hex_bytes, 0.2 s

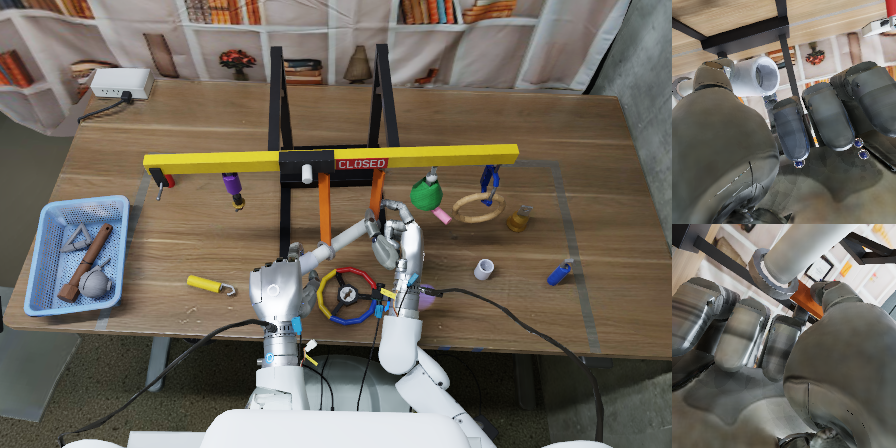R 73 822 505, -69 -6 72, -72 0 -69, 4, tips -49 -154 230, -49 -163 229, -27 -142 137, -6 -144 132, 16 -145 128. L -56 847 395, 17 75 64, -51 -49 71, 31, tips -49 149 227, -48 190 228, -21 153 128, -1 156 123, 20 157 118. Camera 1015, 0 87 50, 100 0 0

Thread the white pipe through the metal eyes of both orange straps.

8008057FB8087FD802F618008008008008008008008008008008008008008008008407FD7D7805807805DCE800800800800800800800800800800800800800800800
